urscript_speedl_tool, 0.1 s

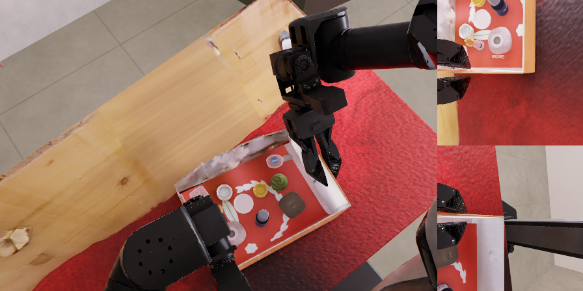R 222 876 293, 35 65 -68, -89 0 -46, 11. L -42 875 188, -10 98 19, -89 0 -46, 10. Camera 970, 0 92 39, 100 0 0

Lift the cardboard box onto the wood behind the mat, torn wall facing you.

speedl(in_tool([-0.005, -0.005, -0.003, 0.00, 0.00, 0.00]), a=5) # right
rq_move(255) # right
speedl(in_tool([0.001, 0.006, -0.001, 0.00, 0.00, 0.00]), a=5) # left
rq_move(255) # left
